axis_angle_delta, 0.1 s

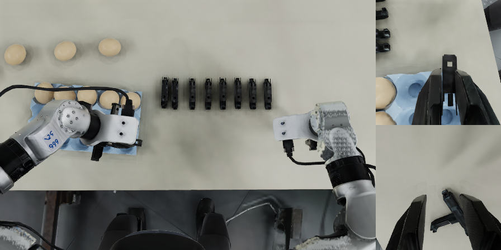R 277 -321 39, -2 -13 -99, 100 5 -2, 33. L 252 68 88, -11 -62 -78, -99 15 2, 13. Camera 152 -2 864, 17 -6 -98, 0 -100 6

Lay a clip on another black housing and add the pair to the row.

right position: 0.7 -1.0 0.3; rotation: -0.08 -0.05 1.00 12.6
left position: 0.0 -0.5 0.4; rotation: -0.86 -0.30 -0.41 1.1; gripper: 0.0
